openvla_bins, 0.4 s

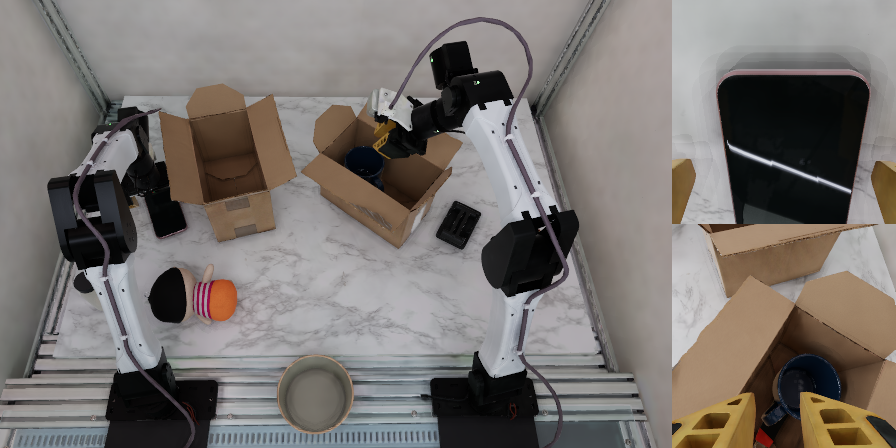R 82 -158 898, -71 18 68, 10 -93 34, 22. L -416 -66 1112, -8 39 92, 91 -35 23, 90. Camera 973, 3 -49 -87

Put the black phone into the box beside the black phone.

128 128 128 128 128 128 60 127 132 134 127 127 128 249
